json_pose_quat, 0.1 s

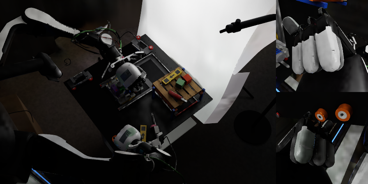R 244 -239 50, -34 1 -94, -3 -100 0, 63, tips 35 114 72, 37 27 79, 23 74 6, 39 72 -7, 54 70 -20. L 470 -22 60, 1 -8 -100, -21 -98 8, 37, tips 35 -105 75, 36 -42 78, 19 -74 13, 34 -73 -1, 48 -73 -14. Camera 27 -540 1142, 33 39 -86, 76 -65 0
{"right": {"position": [0.244, -0.239, 0.050], "rotation": [0.003, -0.985, 0.014, 0.174], "gripper": 0.063, "thumb": [0.035, 0.114, 0.072], "index": [0.037, 0.027, 0.079], "middle": [0.023, 0.074, 0.006], "ring": [0.039, 0.072, -0.007], "little": [0.054, 0.070, -0.020]}, "left": {"position": [0.470, -0.022, 0.060], "rotation": [0.039, 0.994, -0.104, 0.007], "gripper": 0.037, "thumb": [0.035, -0.105, 0.075], "index": [0.036, -0.042, 0.078], "middle": [0.019, -0.074, 0.013], "ring": [0.034, -0.073, -0.001], "little": [0.048, -0.073, -0.014]}}

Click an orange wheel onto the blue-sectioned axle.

{"right": {"position": [0.244, -0.240, 0.050], "rotation": [-0.001, -0.985, -0.008, 0.174], "gripper": 0.060, "thumb": [0.035, 0.115, 0.072], "index": [0.036, 0.026, 0.079]}, "left": {"gripper": 0.044, "thumb": [0.035, -0.104, 0.075]}}
